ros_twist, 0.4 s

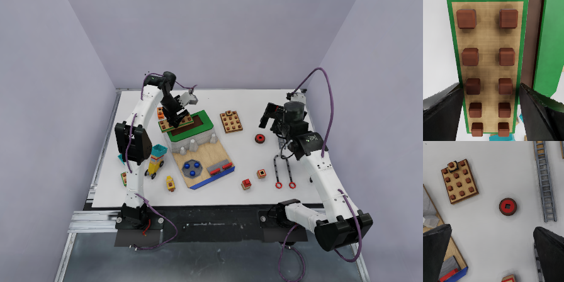R 321 -252 270, 86 -2 -50, -14 -97 -19, 90. L 426 172 138, 8 -33 -94, -91 -41 7, 63. Camera -173 14 950, 51 -2 -86, -1 -100 1

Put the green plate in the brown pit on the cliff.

right_twist: {linear: {x: 0.000, y: 0.000, z: 0.000}, angular: {x: 0.00, y: 0.00, z: 0.00}}
right_gripper: {position: 0.090}
left_twist: {linear: {x: -0.013, y: -0.048, z: -0.017}, angular: {x: 0.00, y: -0.02, z: 0.00}}
left_gripper: {position: 0.050}
